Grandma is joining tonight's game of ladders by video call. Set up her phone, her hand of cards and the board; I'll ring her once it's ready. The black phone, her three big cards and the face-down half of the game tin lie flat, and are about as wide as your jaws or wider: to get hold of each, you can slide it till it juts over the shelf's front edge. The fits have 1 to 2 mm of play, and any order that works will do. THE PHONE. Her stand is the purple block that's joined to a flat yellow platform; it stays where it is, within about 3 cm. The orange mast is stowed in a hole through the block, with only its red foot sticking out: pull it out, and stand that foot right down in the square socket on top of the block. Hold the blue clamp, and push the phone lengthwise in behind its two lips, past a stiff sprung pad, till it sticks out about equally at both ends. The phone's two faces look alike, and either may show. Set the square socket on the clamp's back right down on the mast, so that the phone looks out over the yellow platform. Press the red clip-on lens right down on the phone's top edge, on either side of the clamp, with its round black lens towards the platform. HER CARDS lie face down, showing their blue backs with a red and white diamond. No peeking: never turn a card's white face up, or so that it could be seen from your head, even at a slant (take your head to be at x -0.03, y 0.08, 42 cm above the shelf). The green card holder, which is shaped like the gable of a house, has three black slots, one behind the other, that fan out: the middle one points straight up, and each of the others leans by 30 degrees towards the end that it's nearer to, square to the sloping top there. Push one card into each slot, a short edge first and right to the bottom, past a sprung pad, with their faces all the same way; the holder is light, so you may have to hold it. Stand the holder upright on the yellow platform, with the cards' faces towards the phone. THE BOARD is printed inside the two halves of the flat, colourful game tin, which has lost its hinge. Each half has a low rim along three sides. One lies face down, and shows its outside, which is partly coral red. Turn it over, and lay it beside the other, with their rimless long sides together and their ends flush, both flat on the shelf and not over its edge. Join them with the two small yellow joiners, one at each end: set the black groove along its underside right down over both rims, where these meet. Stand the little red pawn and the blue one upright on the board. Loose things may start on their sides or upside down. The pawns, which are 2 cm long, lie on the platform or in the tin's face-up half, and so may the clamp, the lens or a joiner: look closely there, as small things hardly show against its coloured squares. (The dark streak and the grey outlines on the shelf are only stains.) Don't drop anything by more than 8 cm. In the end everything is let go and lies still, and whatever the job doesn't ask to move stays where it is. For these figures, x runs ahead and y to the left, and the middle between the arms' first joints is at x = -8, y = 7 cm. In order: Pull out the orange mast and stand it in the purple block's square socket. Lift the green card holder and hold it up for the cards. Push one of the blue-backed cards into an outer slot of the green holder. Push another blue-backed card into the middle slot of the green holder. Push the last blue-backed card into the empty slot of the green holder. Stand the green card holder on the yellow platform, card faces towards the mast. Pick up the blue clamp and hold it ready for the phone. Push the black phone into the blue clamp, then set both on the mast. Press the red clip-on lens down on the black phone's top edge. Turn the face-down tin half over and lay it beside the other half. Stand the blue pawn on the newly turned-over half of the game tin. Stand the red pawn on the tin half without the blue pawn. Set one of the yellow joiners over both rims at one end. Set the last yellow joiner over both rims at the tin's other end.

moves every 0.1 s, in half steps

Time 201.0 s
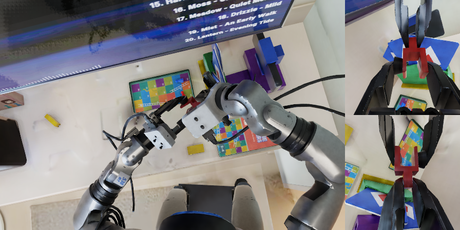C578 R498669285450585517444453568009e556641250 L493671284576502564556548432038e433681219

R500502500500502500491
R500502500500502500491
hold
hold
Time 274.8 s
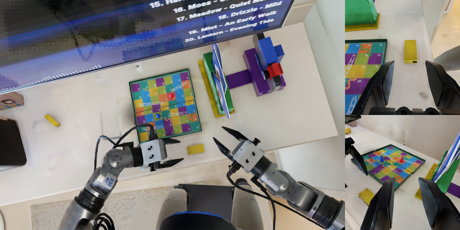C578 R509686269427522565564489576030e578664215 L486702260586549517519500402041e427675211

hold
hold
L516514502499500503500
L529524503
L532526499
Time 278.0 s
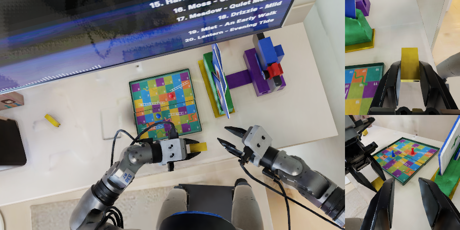C578 R511688269416530546552520583030e580659217 L499701262587548515510511401022e432680219

R526512500442480518500 L527472523555540496490
R526512500440480517500 L527478523557544496490
R528512499440480517500 L527478523557544496490
R525512498438480518500 L525480524557544496490
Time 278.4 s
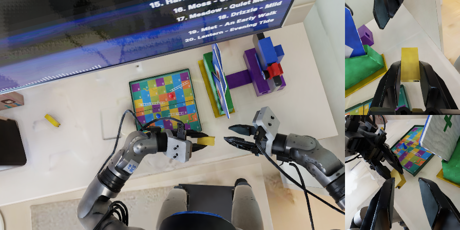C578 R515689269408532522537551577030e578657222 L504698266591542506487542410022e436681225

R529518496437480516500 L526480521557544496490
R521512498456488510500 L526480521557544496490
R517510499477498503500 L524480520557544496490
R508504499492502501500 L514486513538530497490
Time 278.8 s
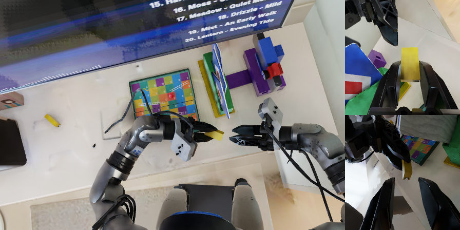C578 R517691269405531508528569567030e576658227 L508695270592540497469566431022e442682233

R503498503 L504494505519514499490
R503500503 L498494501506504500490
R503500503 L501490502
L501488502
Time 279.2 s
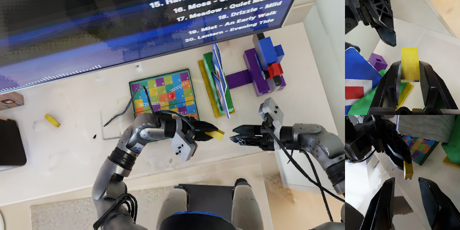C578 R517691269405530509528570566030e576658227 L509696270591541495465570438022e443681235

L501488502
L501488502
L499490503
L499492503
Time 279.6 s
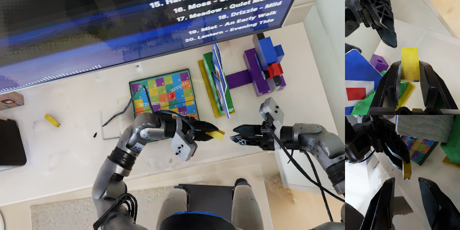C578 R518691269405530509528570565030e576658227 L509695270591540494465571439022e444681235

L499494503
hold
hold
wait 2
R486504502
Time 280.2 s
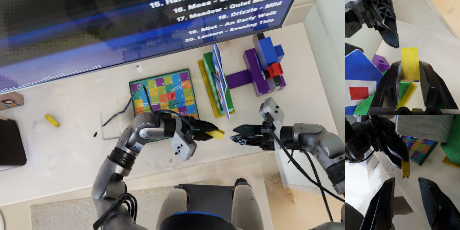C578 R517691269405530509528570565030e576658227 L509694270592540494465572439022e443681235

R475508502
R470512502
R480508500
R483506501
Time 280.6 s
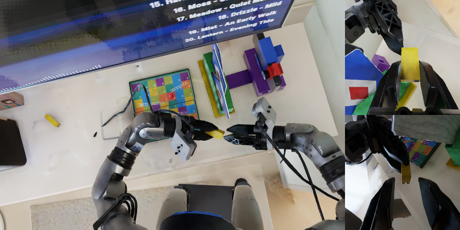C578 R514693269405530509529570565030e575661229 L509694270592540495465572439022e443681235

R483504501502498499500
R480504500
R482506499
R487506499
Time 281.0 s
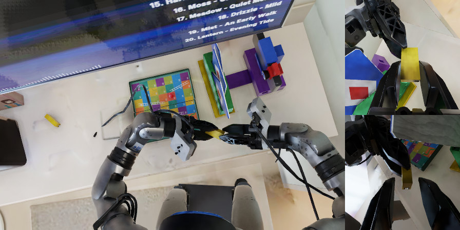C578 R511693270405530509528571565030e574662229 L509694270592540495465572439022e443681235

R487506499
R487504499
R490504498502498499470
R495502498504498498470
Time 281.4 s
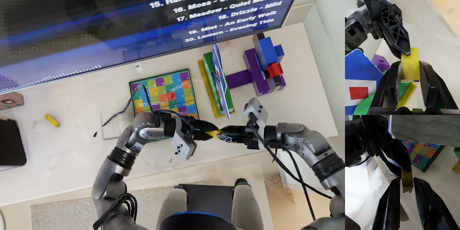C578 R509694270405530509528571565014e573663230 L509694270592540495465572439022e443681235

R497500499504498498483
R497500499502498499489
R497500499502498499489
R497500499502498499489
hold
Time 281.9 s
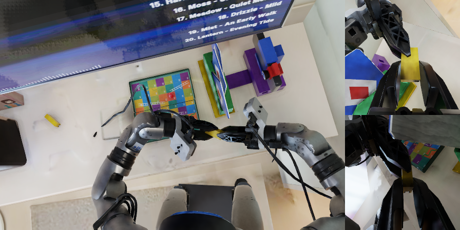C578 R509694270405530509528570565011e573663230 L509694270592540495465572439022e443681235

hold
hold
hold
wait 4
L500500500499500498521
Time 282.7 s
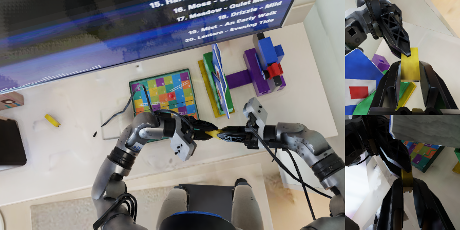C578 R509694270405530508528570566011e573663230 L509694270592540495465571439023e443681235

L500500500499500498521
L500500500499500498517
R503502503
R503502503 L486494502
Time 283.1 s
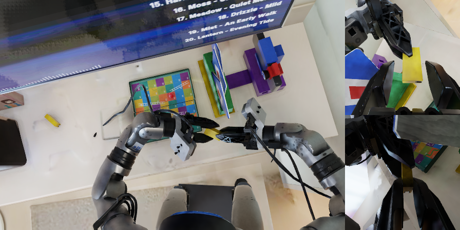C578 R508694269405530508527570566011e573663230 L508694270592539494466572439041e443681235

R503502503 L470488502
R503502503 L442476503
L424468504
R513486484511518485490 L415478505494474492491
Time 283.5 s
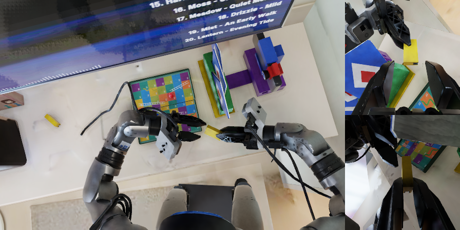C578 R509695269406532510530569566011e574662229 L498690271592539496467571438039e438678232

R524470468522534469490 L418494506490450481491
R500456463533534464490 L422502505489436474494
R470452480544530464490 L421492514493432473500
R449470498546524461490 L418492517494432474500
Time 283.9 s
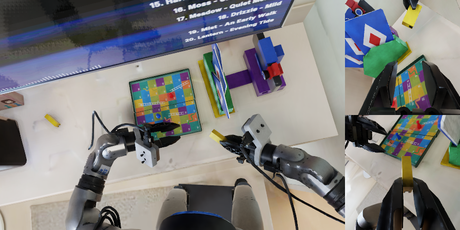C578 R511691265418547532555549568011e579656221 L486693271593529523497567426032e430678218

R445484504547522456490 L416492518492432475500
R439496510546522455490 L416496516492430477500
R443510509543524452490 L413498515491430478500e504502418
R435514516539536458490 L412500513491430478500e513506423
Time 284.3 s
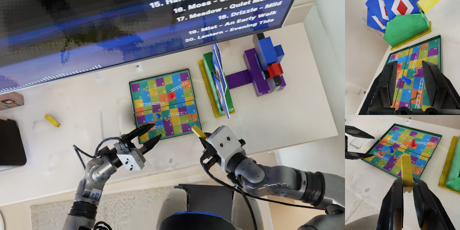C578 R498687268439552560574510566011e568665233 L470693273576518562543558431032e428677201

R435520525536546461490 L410500514491430478500
R445528545526552474490 L411506510487432479500
R471540564520556481490 L412508507486432478500
R502550586507552495490 L411510505486432478500
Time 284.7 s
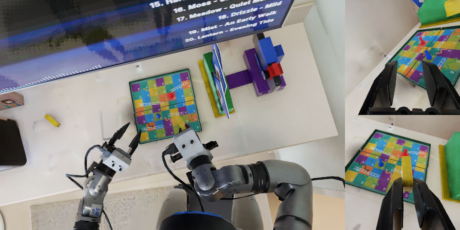C578 R487692275466550580590492544012e547676242 L454694275546514587576545453032e432678191

R520554598500546506490 L409512501486432478500
R534552592496538510490e490520482 L411514501484432477500
R531540578497528514490e491518484 L410518499482432477500
R527524554499516509490 L412520496482432477500
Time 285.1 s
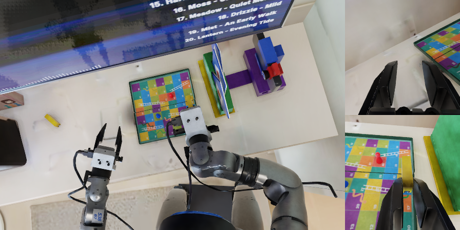C578 R493701290482551584597497523012e544679239 L439695276509516598595528486032e435680187

R525514537504506505490 L411522494482432477500e523522497
R511506517 L413520494482432477500e522528510
R505500507 L413520494480432478500
R496496500 L412522492478432479500
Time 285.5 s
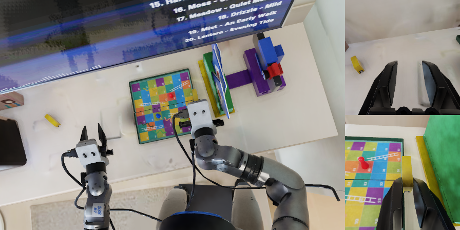C578 R496703293483550585598498521012e545679239 L426697276476524594597515520032e438684188

R495496498 L413524489479432476500
R495496498 L411526485479432476500
R495496498 L411528484476432475500
R495496498 L410530482476432475500
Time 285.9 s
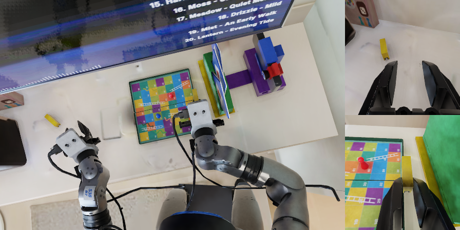C578 R496703293483550585598497521012e545679239 L409699277443540572579501561032e440690202

R495496498 L409530480476432475500
R497498499 L439526480481454486500
L471518482485478495500
L489510485490494502500
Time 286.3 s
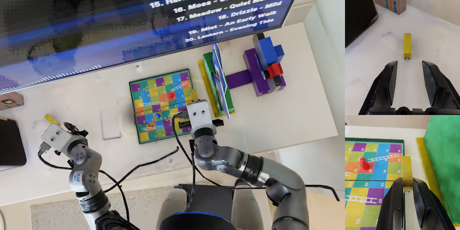C578 R495703293482549585598498522012e545679239 L401702275432551553562500579032e441690211

L495504493494500502500
L497500497
L497500497
L498500496
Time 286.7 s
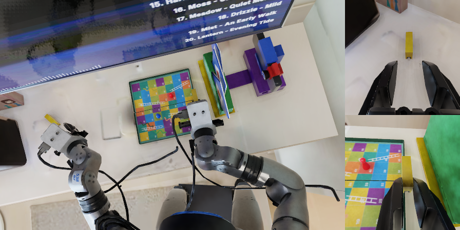C578 R495703293482549585598498522012e545679239 L400703275432552552562501579032e441690211

hold
hold
hold
hold
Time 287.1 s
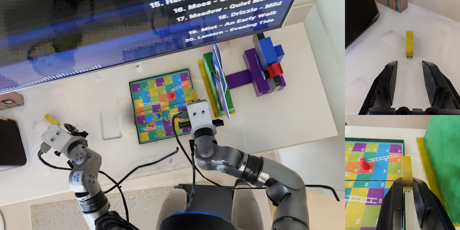C578 R495703293482549585598498522012e545679239 L400703275432552552562502579032e441690211

hold
R498504501499502503490 L488506512503500501500
R496506500 L476514521
R496508502500504504490 L473516522
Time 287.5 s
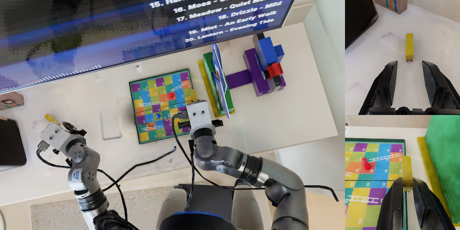C578 R495703293482549585598499521012e545680239 L398704276432551553562502578032e440690212

R499506503 L475514519504500500500
R501504502 L481512517
L482510514
L487506514
